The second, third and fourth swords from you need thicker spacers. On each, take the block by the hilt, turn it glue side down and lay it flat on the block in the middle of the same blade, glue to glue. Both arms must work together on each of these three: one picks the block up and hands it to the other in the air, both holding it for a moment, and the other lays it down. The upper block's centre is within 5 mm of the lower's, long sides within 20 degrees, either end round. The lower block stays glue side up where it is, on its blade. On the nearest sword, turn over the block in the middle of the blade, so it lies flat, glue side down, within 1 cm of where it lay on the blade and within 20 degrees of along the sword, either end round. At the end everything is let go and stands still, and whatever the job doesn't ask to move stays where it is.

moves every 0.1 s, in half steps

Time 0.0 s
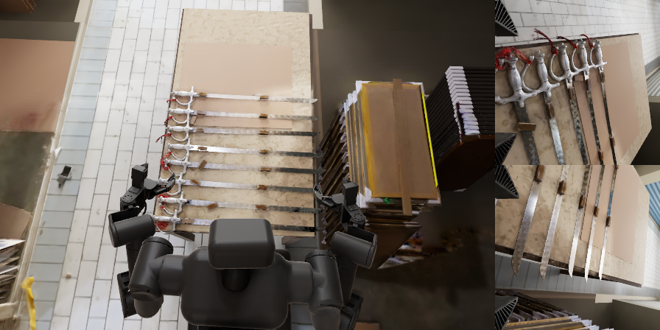C572 R584785331481558579598502522108e574772209 L422784342525558577594502467108e419774222

R486498499498498504494 L506504504498500496490
R472498500495496508494 L512508505495500492490
R448492502489492519489 L525512510489504481482
R432490501484488529492 L531516514482506471487
R428486505488486531489 L529516518480506471483
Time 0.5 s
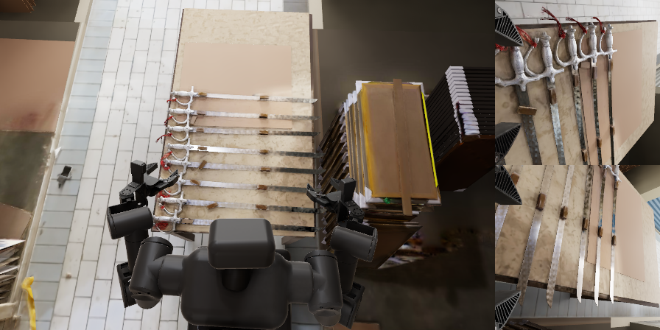C572 R573785330466561571594520527098e578774217 L427787343537562570593484466090e417776230

R460486507491492517492 L517508513489504485488
R458492503485494519495e604458520 L517508513489506487492
R478494500485498513500e605454512 L517508507491506489500
R454486495480494524493e606452528 L519510513487508487490
R433476493476490534494e596456543 L529520512482514479490
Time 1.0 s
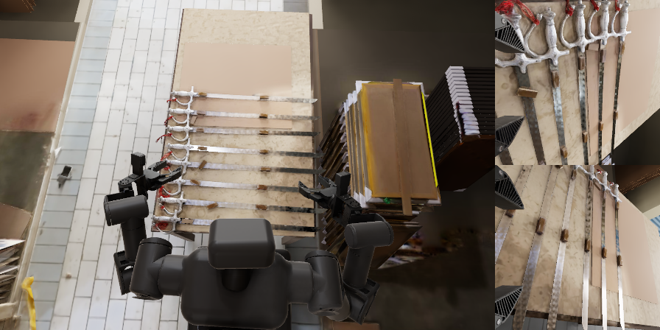C572 R563786331455562564589533531089e588771222 L433790346550562560586467462076e412775240

R447472494480492530495e581458532 L515512511483506489492e406454525
R467474494486496523500e567460517 L502502506490500499500e412454509
R458480497484494525493e556466520 L502502504482506501490e396438530
R442496496480490528493 L515510507474516498490e392426562
R458500499487492519495 L509506509478512498493e420438554
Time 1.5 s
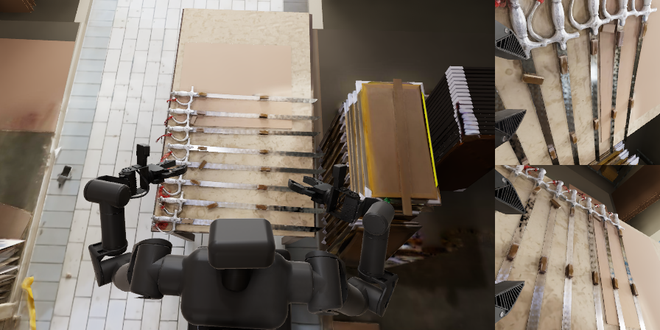C572 R551782330439558553578554531082e600764227 L437793347557566548582458460064e397767247

R458498501487492519492e537470513 L511514513479514508488e439442567
R438494499482490527493e547462516 L521524512477518514490
R457506493485492517495 L517514509487512509492
R456504497487492517492 L515514511489510515487
R438494499484490527493e519486533 L523522510484514523489e476438580
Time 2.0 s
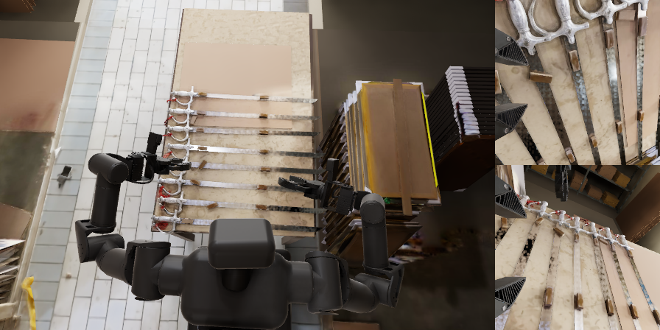C572 R538780330423549541562573528071e606759233 L442798349554579529581460457047e387754264

R456498499487492519495e520482523 L515514511487512517492e478444560
R458502497487492517500 L513516511489508519495
R438494499484488527500 L521524510486510527500
R454496499488492521500 L523512508491508517500e504462558
R454494501487492519500 L515514511494506521500
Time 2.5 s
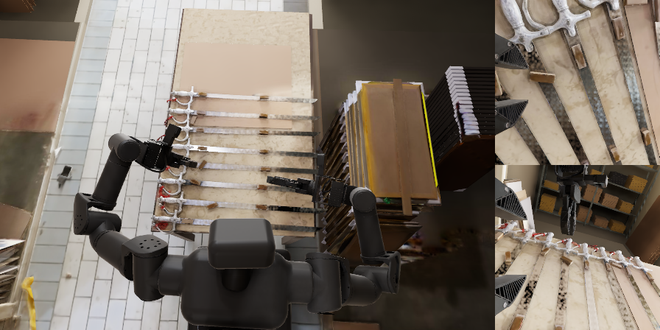C572 R525780329412538529545587522068e606759240 L446802352540590517584471455040e388743281

R438492501484490527500e489508541 L513524511488508531500
R452496500487492519500e494504529 L525516508491508517500
R452498500487492519500 L515516513494504521500
R442492502484490527500 L515524511490504529500e535462562
R452496498488492521500 L523518506491506519500e526460550
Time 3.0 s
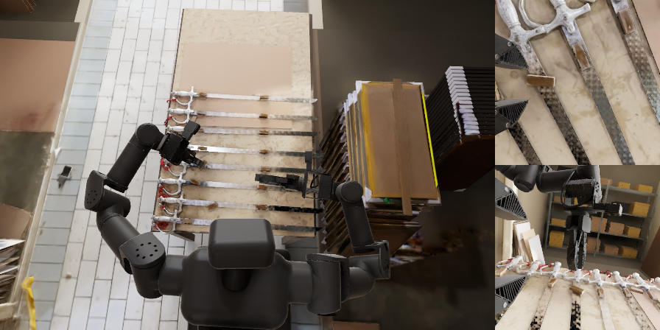C572 R513778329404523519525596514068e602762248 L451808353523597507586483453040e395738295

R460496501491494517500 L507514510495504518500
R460494501489492519500e486506529 L507518508494502521500
R458494499489492517500e486504529 L512518503493502519500
R468496500491494513500 L508514505495502514500e524470530
R474496500493496513500 L504512504497500510500e514468523
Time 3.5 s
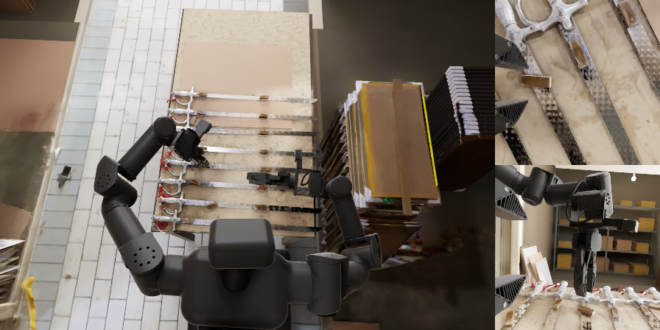C572 R503777329401509512510599506068e598764254 L454812355507600502587494451040e403732304

R478498500493496511500 L498508504499502510500
R482500501495496508500 L498510502499502508500
R486496501496496506500 L502508500
R488498501496498506500e503494512 L502506500498500504500e505480510
R488498499496498506500e505492512 L500506500e505476512
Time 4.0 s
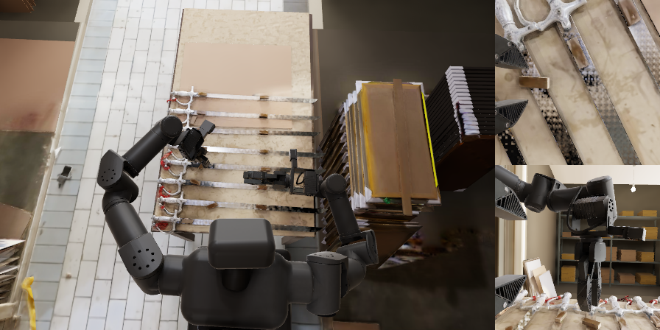C572 R499776329400502509503600502068e595765257 L454814355502600500587498451040e405729307

R488504499496496504500 L498504504500500506500
R490500501496498504500 L500506502
R494500500 L502504500
Le502490504
Le502490504
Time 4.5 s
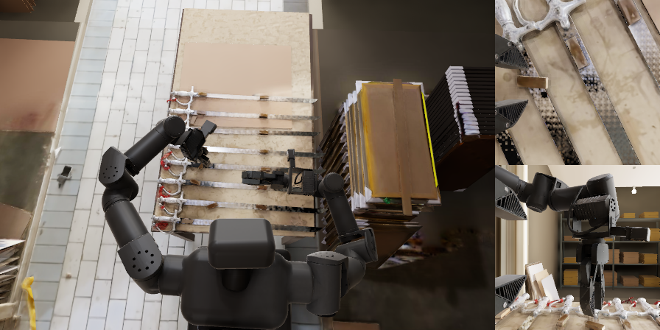C572 R497777329400500507500600500068e595765258 L454815355501600500587500451040e406727308

L496500502
hold
hold
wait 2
L500512500500504500500
L500526502500506500500
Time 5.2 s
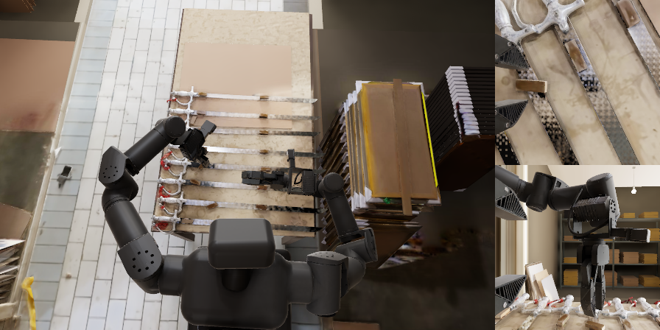C572 R497777329400500508500600500068e595765258 L453816356500600501586501450040e406726308

L506530498498508500500
L508530497498508500500e515496509
L508524499500504500495e511490509
L500518502500504502495
L502514500500502500491
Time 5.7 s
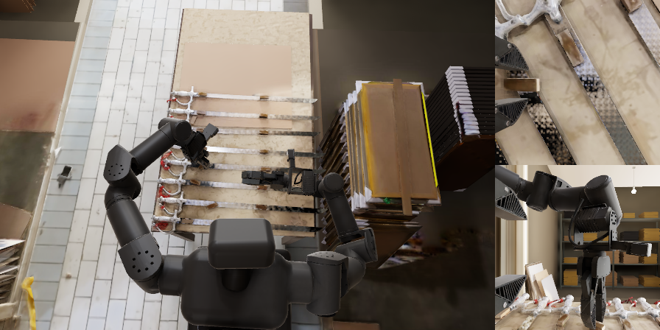C572 R497777329400500508500600500068e595765258 L454822356500600500584500446036e409727309

L504510498500500500493
L502508498500500500476
L502504498500500500478e502484506
L504502498498500500484e503480508
L498502496498502502494
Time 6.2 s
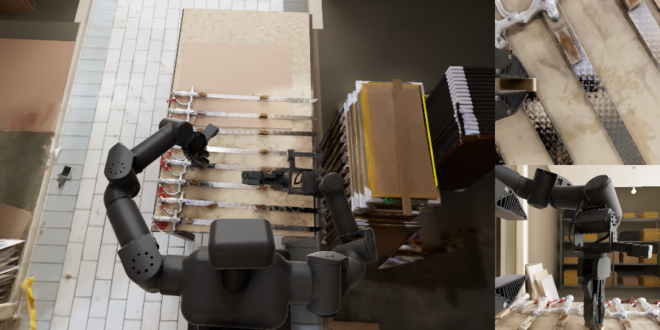C572 R497777329400500508500600500068e595765258 L454823356500600500584500446016e409725310

L500492496502504496495
L502482496503506492495
L510466493509510481504
L519454491516516471500
L523452484518518467500
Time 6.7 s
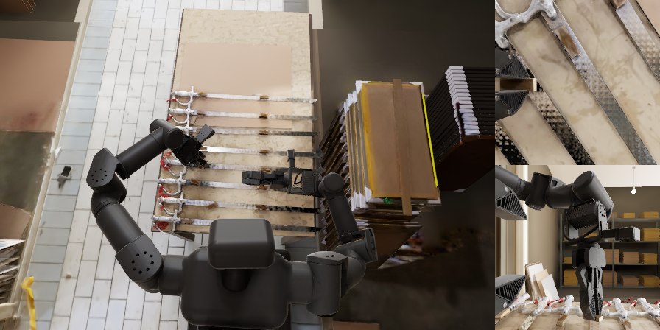C572 R497777329400500508500600500068e595765258 L456816355516598508578493438016e397723303

L528454476516520467500
L532456474516520467500
L532458472516518467500
L534460467514518467500
L533462465514520467500
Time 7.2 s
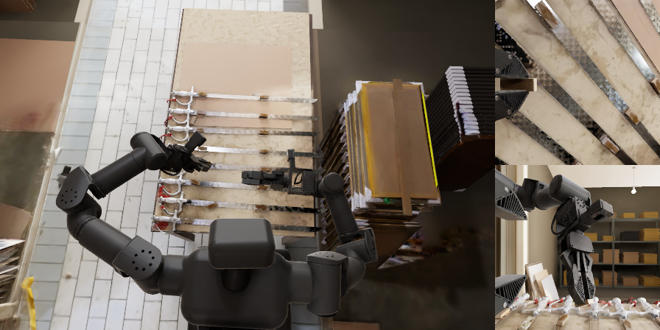C572 R497777329400500508500600500068e595765258 L464805349546587516562482424016e381720287

L536464467516520467500
L535466465516518467500
L535468461514518469500
L533472461512520469500
L535470463514520467500
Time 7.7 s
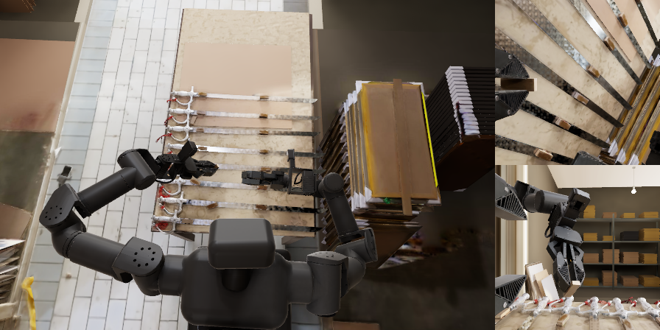C572 R497777329400500508500600500068e595765258 L472795343572567519542479412016e374719274

L535472463514518467500
L535474461512518467500
L535474463512520469500
L534474467514518469500
L536472469514518467500
